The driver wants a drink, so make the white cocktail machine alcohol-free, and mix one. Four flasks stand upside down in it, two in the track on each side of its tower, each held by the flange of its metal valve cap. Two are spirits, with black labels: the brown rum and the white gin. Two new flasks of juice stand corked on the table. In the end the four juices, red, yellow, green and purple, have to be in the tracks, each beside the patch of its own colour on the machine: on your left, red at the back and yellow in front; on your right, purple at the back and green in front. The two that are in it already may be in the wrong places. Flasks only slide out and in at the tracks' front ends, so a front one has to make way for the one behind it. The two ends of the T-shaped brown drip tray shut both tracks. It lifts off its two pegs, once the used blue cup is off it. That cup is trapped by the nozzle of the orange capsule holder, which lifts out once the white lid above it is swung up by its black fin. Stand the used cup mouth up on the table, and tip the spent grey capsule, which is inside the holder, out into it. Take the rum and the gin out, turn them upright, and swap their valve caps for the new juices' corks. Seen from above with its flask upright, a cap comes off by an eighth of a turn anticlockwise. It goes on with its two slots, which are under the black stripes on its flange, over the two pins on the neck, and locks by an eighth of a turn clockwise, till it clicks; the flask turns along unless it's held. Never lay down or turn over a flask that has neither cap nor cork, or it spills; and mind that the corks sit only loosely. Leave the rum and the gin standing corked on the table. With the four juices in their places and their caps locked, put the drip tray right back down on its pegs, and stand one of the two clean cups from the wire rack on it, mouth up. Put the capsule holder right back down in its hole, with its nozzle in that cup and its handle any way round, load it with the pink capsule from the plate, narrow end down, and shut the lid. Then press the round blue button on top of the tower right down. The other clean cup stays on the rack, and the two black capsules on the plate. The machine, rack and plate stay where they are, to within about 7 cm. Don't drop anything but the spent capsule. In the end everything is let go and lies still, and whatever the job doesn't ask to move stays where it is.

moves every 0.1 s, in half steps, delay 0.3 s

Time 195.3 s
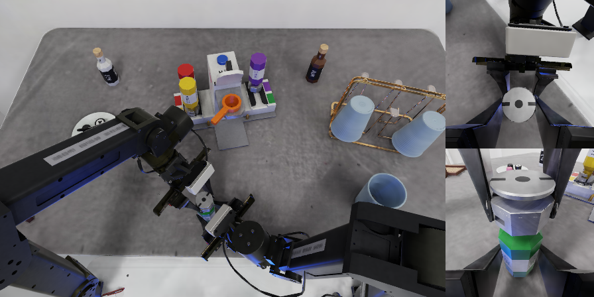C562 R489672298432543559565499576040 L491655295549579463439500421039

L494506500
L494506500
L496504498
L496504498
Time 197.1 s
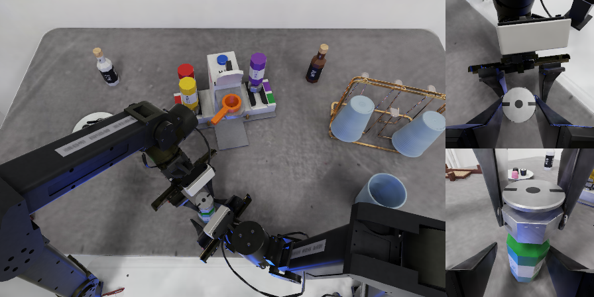C562 R487671297429541557563500578058 L491655295545579459430503429039

R519490485 L496504501496492504490
R537478469 L496504501496492504490
R541476465 L496504501496492504490
R536482472 L496504501496492504490
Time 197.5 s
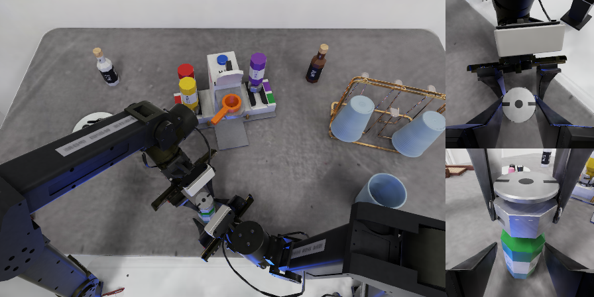C562 R489672297431543558564499576058 L491655295545579459429503429039

R529478484505484509500 L496504501496492504490
R524472494513466517500 L496504501496492504490
R510446502521444535500 L494486503496490504490
R498424504527428546500 L494468503496486504490
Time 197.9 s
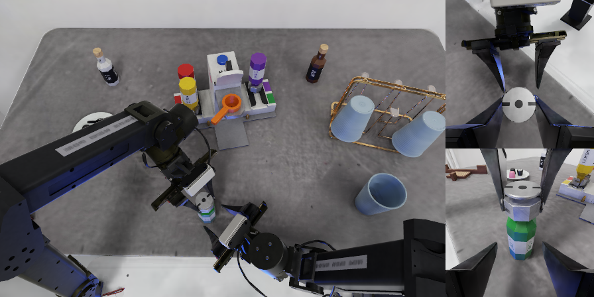C562 R496667292430541558564500577058 L491655295545579459429503429039

R488420511524432546500 L494456505496454501490
R483424513520440542500 L503444506493422495490
R485446514514458530500 L510438507489398488490
R491464508509470522500 L511440512489390485490
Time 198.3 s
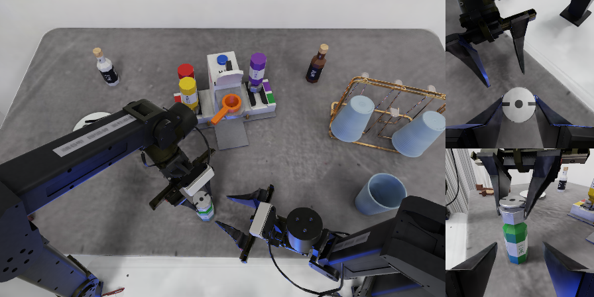C562 R500660296409521536538503593058 L489655295543582463432502427039

R494482500504482510500 L511438515488386484490
R499490496501492504500 L509436516489386483490
R499498493 L506438516491390481490
R500500494 L505442514492396480490
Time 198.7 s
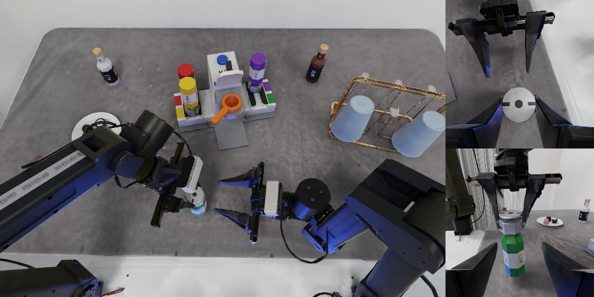C562 R497651300401501515515500599058 L487648297555584494483504402039

R500500494 L507452513492418480490
L505460512494438481490
L510466507494464481490
L513470502496482481490
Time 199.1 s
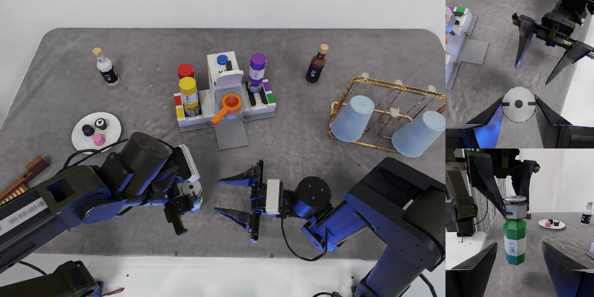C562 R497650300401500513513500599058 L486641299548583529544506410039

L516474499496492481490
L516474499498494483490
L516476499496496484490
L516476499496496484490
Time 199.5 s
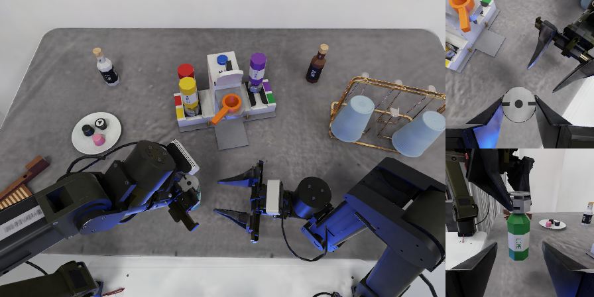C562 R497650299401500513513500599058 L485639301543582538560505420039

L513480499498498486490
L508488500499500490490
L506494500
hold
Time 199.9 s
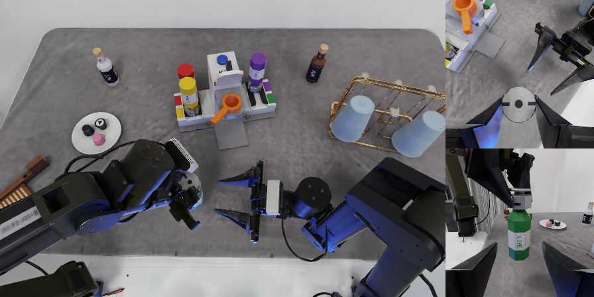C562 R497650299401500513513500599058 L486637301545581538562502422039

hold
hold
hold
hold
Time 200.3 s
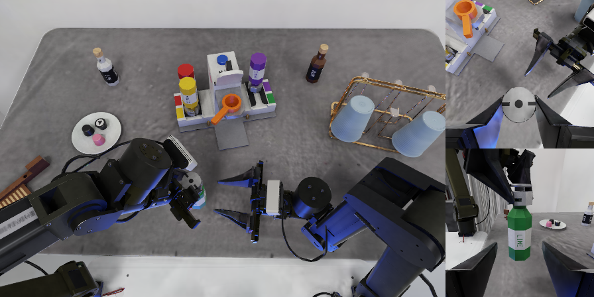C562 R497650299401500513513500599058 L487636301548580537562500422039

hold
R479502503499494499500
R457502507499490499500
R449506507497492497500
R452508504
R456508505
R461506508
R478506509
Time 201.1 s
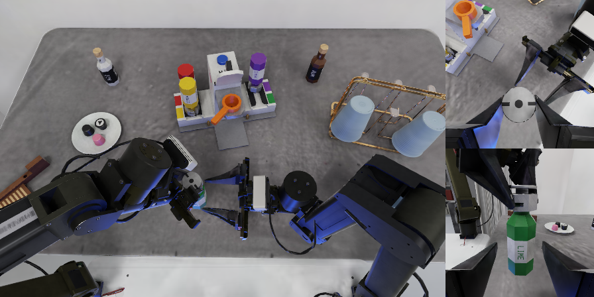C562 R489650300400500506506500600058 L487636301548579537562500422039

R493506507
R500506506500502497460
R501504504500502497460
R501504504499502499460
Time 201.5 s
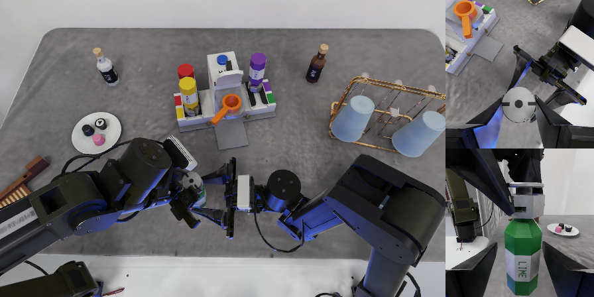C562 R483650300400500506506501600058 L487636301548579537562500422039

R501504504500502500461
R500502503500502500461
R500502503501500499461
hold
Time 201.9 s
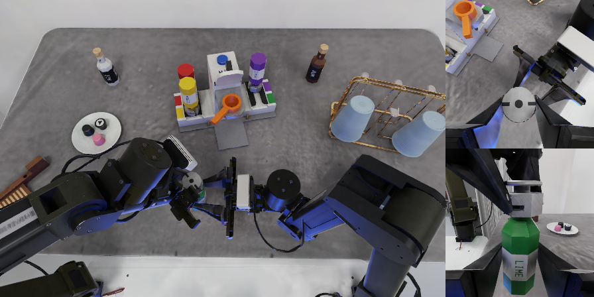C562 R483650300400501507507501600040 L487636301548579537562499422039

hold
hold
hold
hold
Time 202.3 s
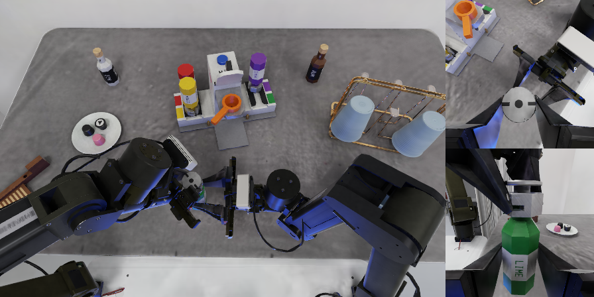C562 R483650300400501507507500600040 L487636301548579537562500422039

hold
L500500500500500500520
L500500500500500500520
L500500500500500500517
R500486500504500504490 L497504497
R499484501505500506490 L496506496
R499488501 L497506497
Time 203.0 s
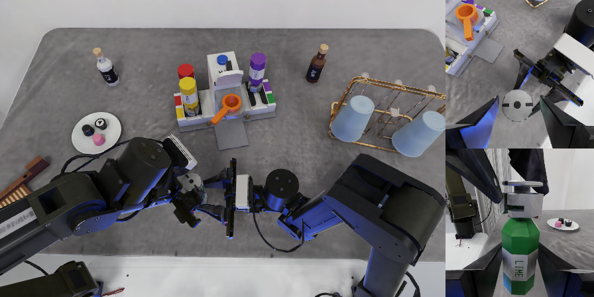C562 R483652300400504507507502600040 L487635301549579538562500422056

R500492500 L497504497
L499504499
hold
L486482491
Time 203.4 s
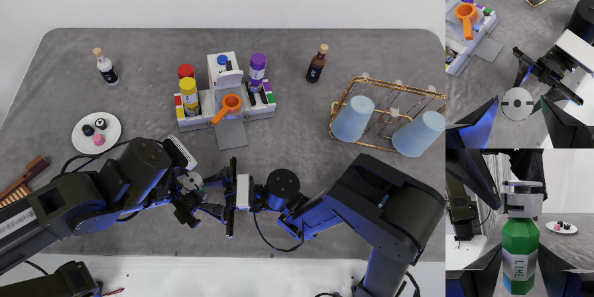C562 R483651301400502507507501600040 L487636301548579538562500422058

L474462481
R507504505473502503490 L458448479500496500500
R515508510447504505490 L448450483499492501500
R523510516420504508490 L416464501499486501500
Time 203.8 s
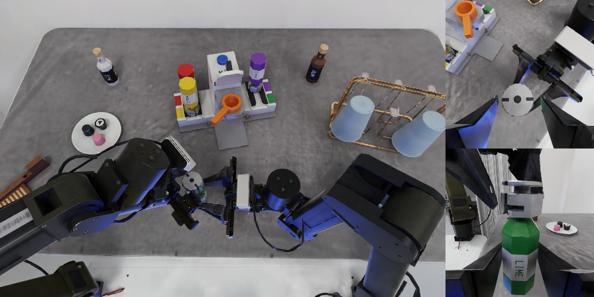C562 R483651301400501507507500600040 L485634299548579537562500422058

R528508518406504511490 L390474517500480500500
R530504518398504513490 L380494527504484499500
R533500518396504515490 L383508532507490496500
R538494517398506516490 L387518534512494492500
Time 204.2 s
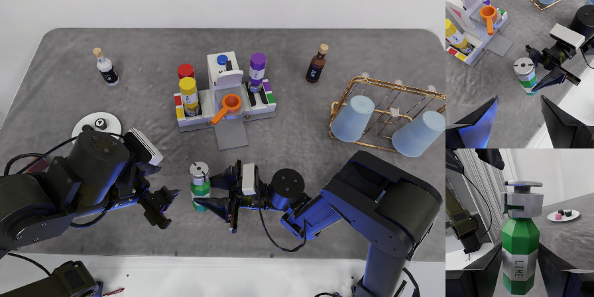C562 R487652303401501510510535593040 L473625299545579542569499427058

R540488517399510517490 L391518536515496489500
R544480521402514520490 L407510529520498487500
R547478527401518523490 L420504525523500487500
R550480536403522528490 L447498516520502489500
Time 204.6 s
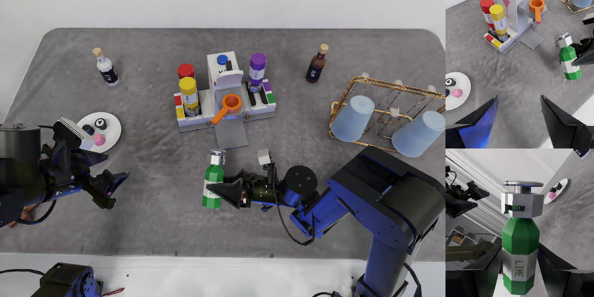C562 R494652307401500516509585552040 L447626307541575552579499439058

R552482544404526529490 L464496511516502491500
R554482559407532535490 L487496504509504495500
R554484570409534538490 L500498500504504496500
R555494586412538543490 L506498497
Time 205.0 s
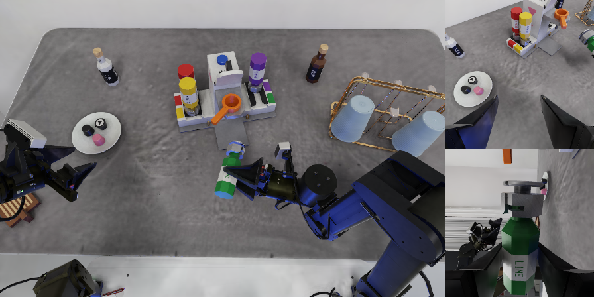C562 R503648312404499529497600493040 L432627312543565562582499443058

R554500597418542546490 L506498497
R552508612423546552490 L506500497
R549514621429548555490 L506500497
R548520622440546556490 L504500499
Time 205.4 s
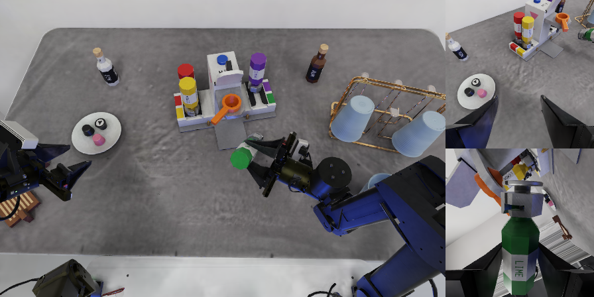C562 R513644326414499552467578447040 L430627313545563564582500443058

R545522619448544556490
R536520600461538550490
R531518586469532543490
R522516562478522532490
